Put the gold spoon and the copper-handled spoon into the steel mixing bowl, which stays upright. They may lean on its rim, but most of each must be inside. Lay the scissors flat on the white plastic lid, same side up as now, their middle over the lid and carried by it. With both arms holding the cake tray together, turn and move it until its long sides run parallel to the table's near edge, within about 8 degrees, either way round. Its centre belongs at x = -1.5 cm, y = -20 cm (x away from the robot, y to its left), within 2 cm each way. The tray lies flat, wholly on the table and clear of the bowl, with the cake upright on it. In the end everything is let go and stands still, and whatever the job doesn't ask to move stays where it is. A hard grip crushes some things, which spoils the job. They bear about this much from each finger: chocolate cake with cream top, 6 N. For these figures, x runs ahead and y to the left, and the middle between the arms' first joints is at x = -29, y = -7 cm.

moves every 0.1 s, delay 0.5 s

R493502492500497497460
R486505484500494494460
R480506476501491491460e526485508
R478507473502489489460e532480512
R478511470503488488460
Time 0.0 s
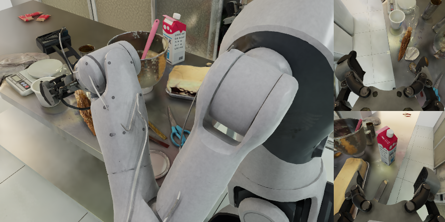C541 R555617531407527524524498597121e629639450 L435613404440556557569500572120e494626309

R478510471504488489470
R478509471504487490485e520479520
R479508472504487490495e522475524
R480511471505486489500
R479510470506486490500
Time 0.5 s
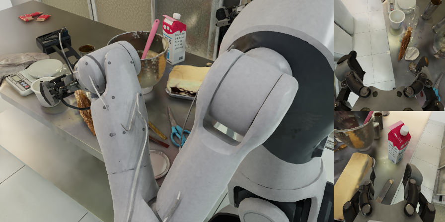C541 R546620520409540511509494599051e637633454 L435613404440556557569500572120e494626309

R479509470507486491500
R480509471507486492500e504477529
R480509471507485492500e503474532
R482511470508484491500
R481509470509484492500
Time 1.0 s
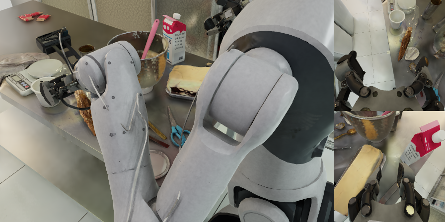C541 R536625506417555495485487598037e642624465 L435613404440556557569500572120e494626309

R481508470509485493500
R482508470509484494500
R483508470509484494500
R483508471509484495500e477476530
R482507471509484495500e469489524
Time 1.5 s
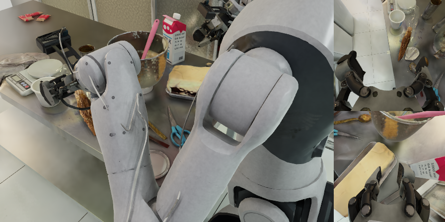C541 R526630491428568483459479588037e640615479 L435613404440556557569500572120e494626309

R483507472510484495500
R481506471510483497500
R480505469509483497500
R481506468509483497500e457505509
R481506467509483498500e458499509
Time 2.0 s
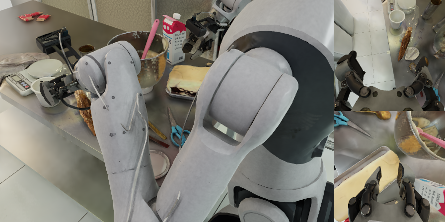C541 R518635476442578476434473570037e630607492 L435613404440556557569500572120e494626309

R483508470510483497500
R483508469509483497500
R483507466509483498500
R484508466509483498500e456493501
R484509466509483498500e456487501
